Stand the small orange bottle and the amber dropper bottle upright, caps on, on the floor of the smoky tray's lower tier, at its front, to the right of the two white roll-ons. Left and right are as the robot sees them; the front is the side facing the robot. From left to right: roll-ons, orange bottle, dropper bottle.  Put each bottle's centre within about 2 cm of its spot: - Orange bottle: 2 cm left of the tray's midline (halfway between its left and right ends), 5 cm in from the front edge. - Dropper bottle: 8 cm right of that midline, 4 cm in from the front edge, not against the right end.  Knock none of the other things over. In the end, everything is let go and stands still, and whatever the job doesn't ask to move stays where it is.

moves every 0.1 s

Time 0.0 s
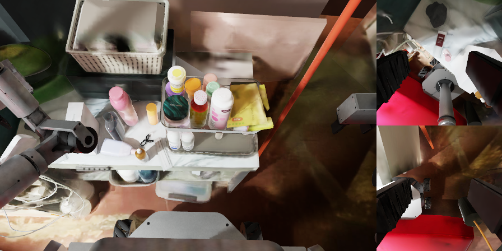C568 R614689325502600499600498500072e620671285 L387677330497600498576504565072e423658309

R495507503505498501500
R487513506509495503500
R478525508515491504500
R472535512522488506500
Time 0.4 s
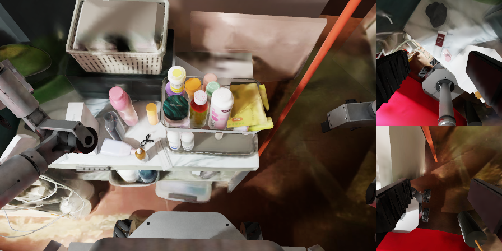C568 R608697330497598519599501511072e617677270 L387677330497600498576504565072e423658309

R467540509524487507500e492523408
R465542506526486507500e493511393
R463538497526485507500
R463534487524487508500
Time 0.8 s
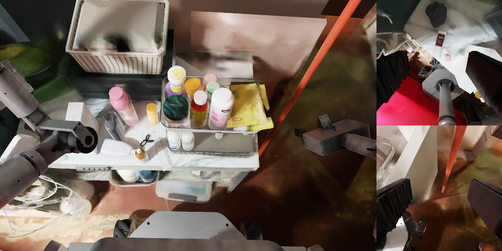C568 R593712335480579557594499535072e612680228 L387677330497600498576504565072e423658309

R457526473519492508500
R452521460514496509500e500463423
R451512455512496509500e517459438
R453506451511496507500
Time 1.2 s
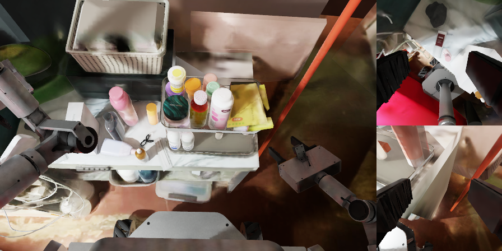C568 R572718320466559573591499543072e612666197 L387677330497600498576504565072e423658309

R451502458511497507500
R445502462511496507500
R441502473505496504500
R436502481500495501500
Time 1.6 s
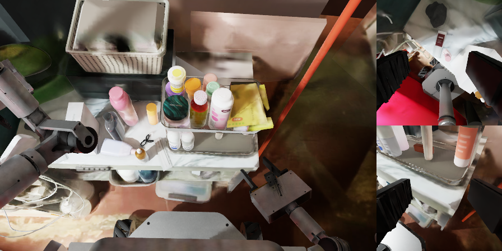C568 R548719306458548577587498549072e614659190 L387677330497600498576504565072e423658309

R436497493500497502495
R435497497500497502495
R435496500500497502500
R435496500500497501500
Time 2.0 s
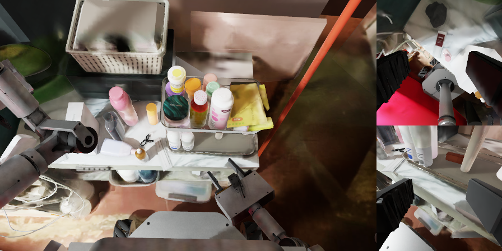C568 R521719304454548575585499553067e594662191 L387677330497600498576504565072e423658309

R435496500500497501500
R432496501501497500500
R426497503501498499493e492544561
R419494507503499499493e487550582
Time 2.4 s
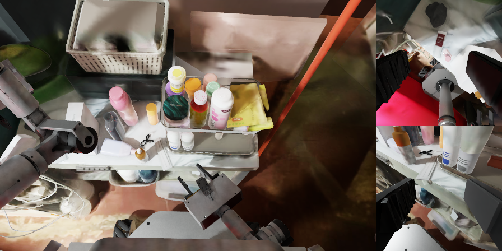C568 R497721300447551568580504559061e589671203 L387677330497600498576504565072e423658309

R421490514505500499500e481548596
R424485517507500500500e473539607
R444482516508500501500e475523587
R466486507506498501500
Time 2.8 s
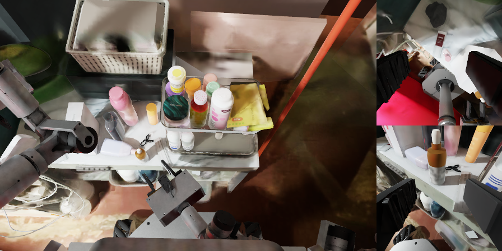C568 R473719304447548570580499560060e583683234 L387677330497600498576504565072e423658309

R484493502
R494494502
R498497501
R499497501
R499497501
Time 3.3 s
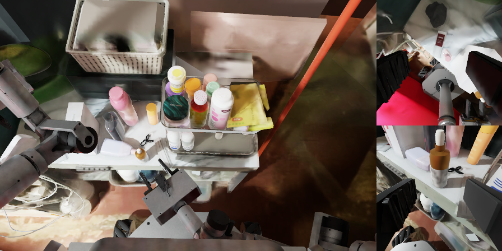C568 R471719304447548570580499561060e581684239 L387677330497600498576504565072e423658309

R499498501
R498497501
R498497501
R499497501
R499497501
R498497501
R498497501
R499497501
R494501507500499501500
R489504513500497501500
R484507521500495501500e495500538
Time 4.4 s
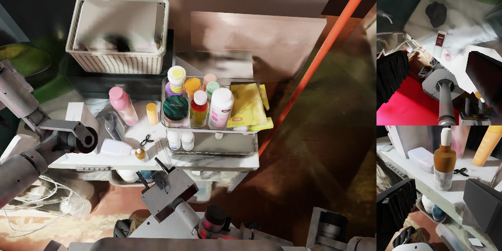C568 R467721307444548568577499564060e580684243 L387677330497600498576504565072e423658309

R480509526500494501500e493498547
R482506524501496500500
R485505518
R487504514
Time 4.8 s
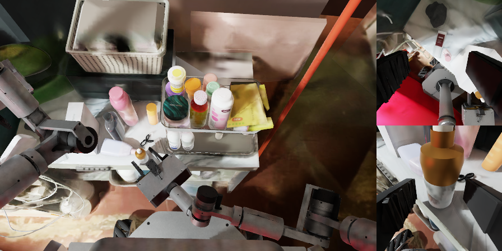C568 R462726316441548565574498568060e577683256 L387677330497600498576504565072e423658309

R488503511e489494521
R493501506e494496517
R496496503
R498497501
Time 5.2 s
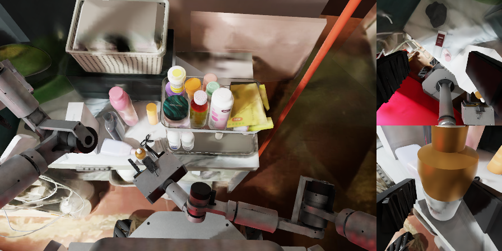C568 R459727318441547565574499567060e575681260 L387677330497600498576504565072e423658309

R498497500
R498497500
R498498500
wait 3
R500499500500500501460
R500500500500500501460
R500500500500500500467
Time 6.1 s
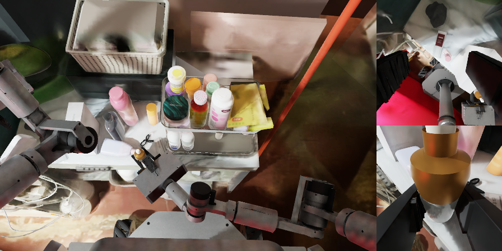C568 R459727318441547565574500567030e575681261 L387677330497600498576504565072e423658309

R500500500500500500471
R500500500499500500471
R500500500500500500471
hold
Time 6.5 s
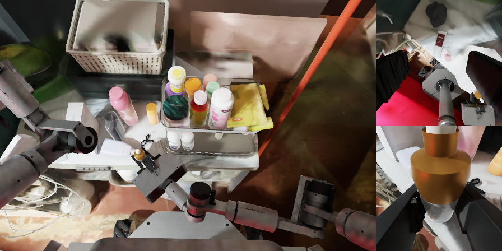C568 R459726318441547565574500567029e575681261 L387677330497600498576504565072e423658309

hold
hold
hold
R503491499
R507484498
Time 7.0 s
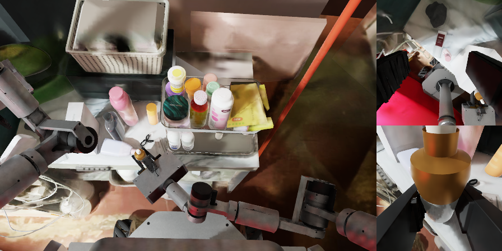C568 R460724317441547565574499568029e577682260 L387677330497600498576504565072e423658309

R521485497499502500490
R534487496499505500490e527507502
R545491497500507500490e532507498
R550492497501508500490
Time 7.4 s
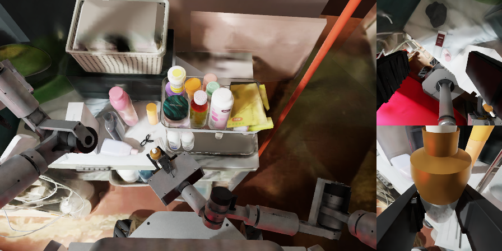C568 R476718316446547570579500561029e587684258 L387677330497600498576504565072e423658309

R554497498500512500490
R556500499499515500490
R557501500499516499490
R556501501500516499490e522501484
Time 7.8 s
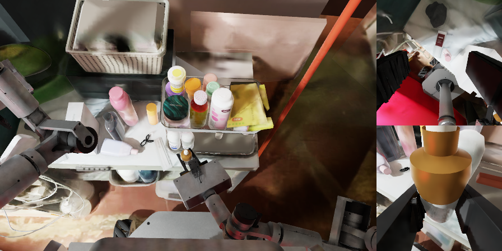C568 R500718316464548580591499541029e599686248 L387677330497600498576504565072e423658309

R555501506500513500490e526500493
R554501511500511500490
R553501516500510500490
R552501520500508500490
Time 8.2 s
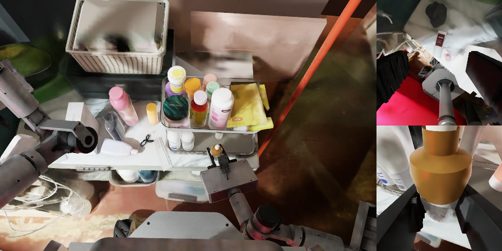C568 R523718321477547585597500526029e609686245 L387677330497600498576504565072e423658309

R544502524500511500490
R536502527500515499490
R522501521500513500490
R512500516500510500490
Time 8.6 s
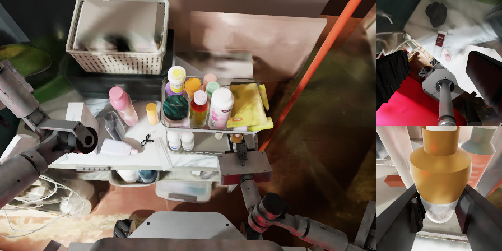C568 R538718330495548588600499507029e611685246 L387677330497600498576504565072e423658309

R505500509500505500490
R500499502
hold
hold
R499507500
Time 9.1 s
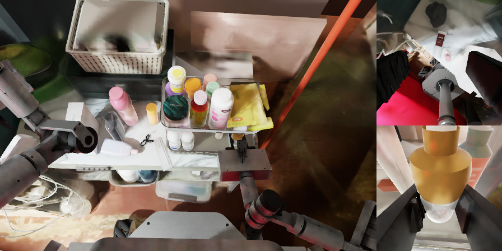C568 R539719332497547588600499504029e609685246 L387677330497600498576504565072e423658309

R500513500
R501513500
R500511500
R500509500
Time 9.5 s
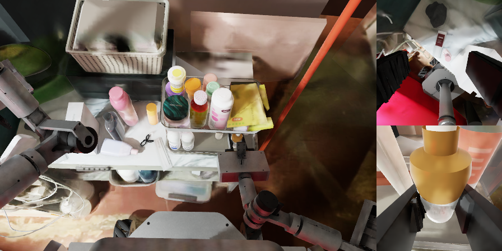C568 R539724332497547588600499503029e610685246 L387677330497600498576504565072e423658309

R500507500
R500503500
hold
hold
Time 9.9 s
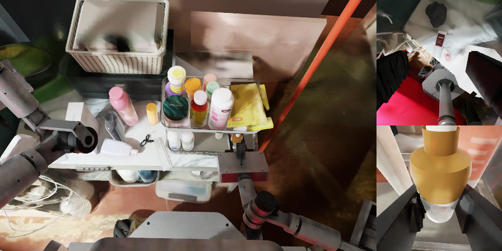C568 R539725332498548588600499503029e609685246 L387677330497600498576504565072e423658309

hold
R500500500500500500517
R500500500500500500517
R500500500500499500511
hold
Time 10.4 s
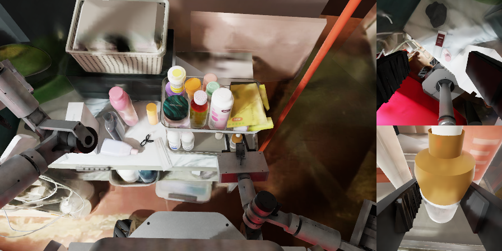C568 R539725332497547588600500504046e610685246 L387677330497600498576504565072e423658309

hold
hold
R500496493
R500491485
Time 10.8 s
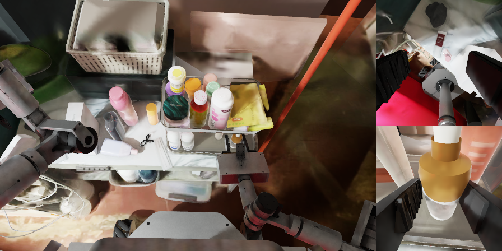C568 R539724330496547588600500504046e610685245 L387677330497600498576504565072e423658309

R500486478
R501483473
R492485467502494501500
R484489463504487501500
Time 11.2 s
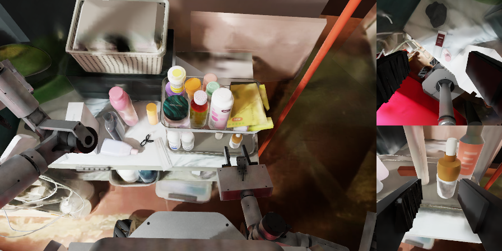C568 R536717318490545589599500511046e613685239 L387677330497600498576504565072e423658309

R472491464506482501500
R462492467507479501500
R452494482506482502500
R444495497506487503500
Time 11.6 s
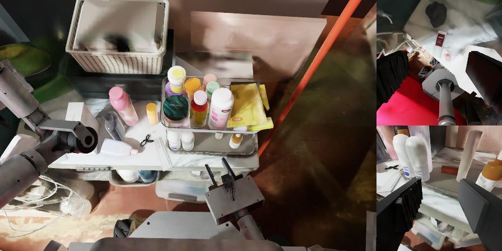C568 R517714307465536586593500538046e615684241 L387677330497600498576504565072e423658309

R441494503506488503506e470505507
R441493505505488503506e470504508
R441494505504489503505
R441493506505489503500
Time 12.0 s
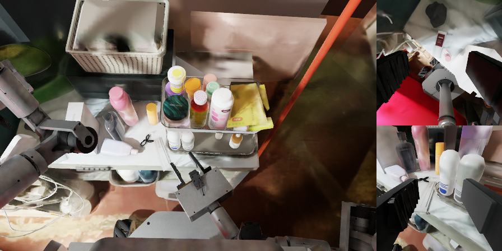C568 R491712310448528581584500554054e602686247 L387677330497600498576504565072e423658309

R447493505505490503500
R453495505504491502500
R467496504503493502500e481498506
R479496503502496501500e488499500
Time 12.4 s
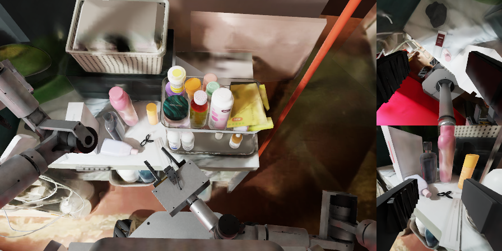C568 R474710311437522575577499564055e592686253 L387677330497600498576504565072e423658309

R491499502
R498499500
hold
hold
L501500502501502500500e500500500
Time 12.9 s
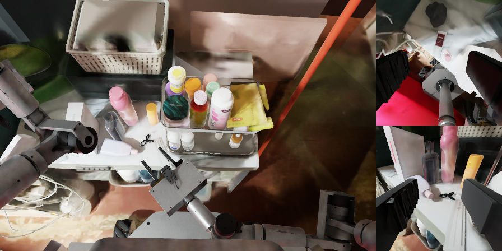C568 R472710312437522575576499565055e591686253 L387677330497600498576503565072e423658309

L502499509502507501500e501501499
L505499518503515503500e501502497
L510499525505522504500e502503495
L517498530506527504500e503504494
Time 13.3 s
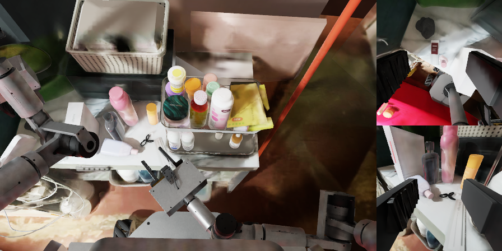C568 R472710312437522575576499565055e591686253 L391676339494600506590503543072e423659308

L526498534507531504500e503504494
L535499535507535503500e503505493
L545500532506538503500e504505492
L554502528505540503500e505505492
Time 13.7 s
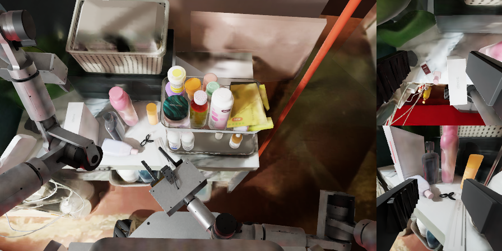C568 R472710312437522575576499565055e591686253 L409675354496598520599506489072e425661304

L561504521504540502500e505505491
L567506512503540501500e505505491
L569508502502538500500e505504491
L566510494501535499500e505504492
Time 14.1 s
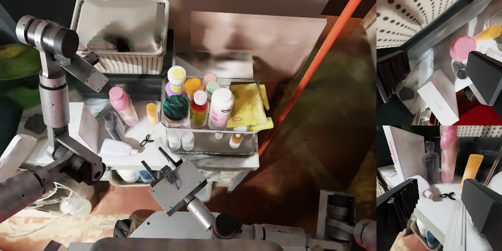C568 R472710312437522575576499565055e591686253 L438678358509597523576508435072e427663301

L561511488499532499500e504503493
L553510484498527498500e504502494
L543509483499522498500e504502494
L531507485499516499500e502502495
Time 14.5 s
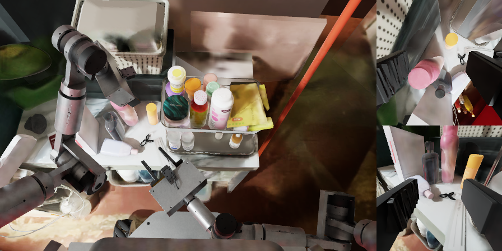C568 R472710312437522575576499565055e591686253 L460682351520597516546505411072e428664298

L517504490499508500500e501501498
L506502497e501500499
hold
hold
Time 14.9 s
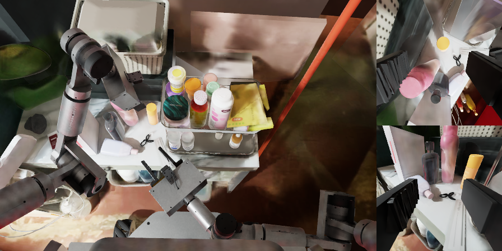C568 R472710312437522575576499565055e591686253 L463683349520597514541505409072e428665297

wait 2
L502506501500502499500e498502498
L508521504499505497500e494508492
L513540505499508496500e491514486
L515553504499510495500e488518480
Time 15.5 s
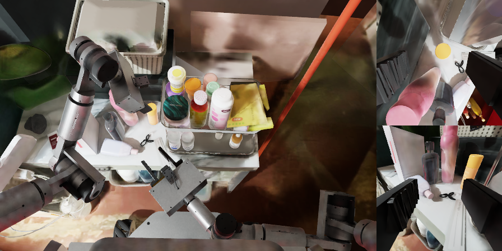C568 R472710312437522575576499565055e591686253 L468695351527596512532503405072e426668293

L513556501499509494500e487517479
L509548498499507495500e488514482
L504531497499504498500e493508489
L500513498e497503495
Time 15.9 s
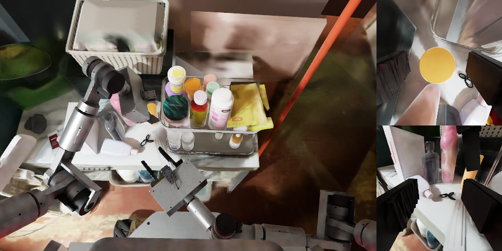C568 R472710312437522575576499565055e591686253 L471712351533594508524500403072e422673287

L500503499
hold
hold
hold
L500500500500500500460
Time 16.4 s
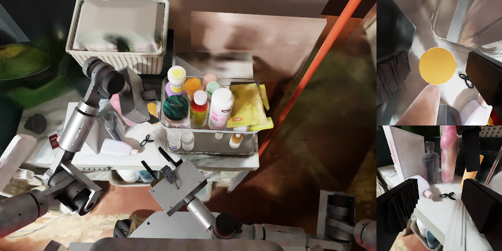C568 R472710312437522575576499565055e591686253 L471712351533594508524500403059e422674287

L500500500500500500460
L500500500500500500460
L500500500500500500468
L500500500500500500469
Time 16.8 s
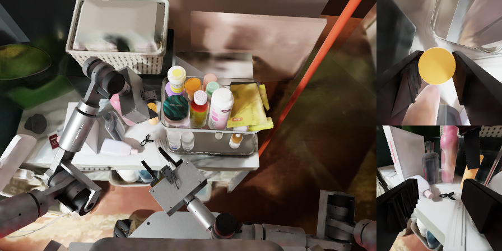C568 R472710312437522575576499565055e591686253 L471712351533594508524500403033e421674286

L500500500500500500469
L500500500500500500469
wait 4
L500498494500502500490e498501498
L499493478500507500490e495505492
L499488460500512500490e492509485
L498486446500515499490e490511480
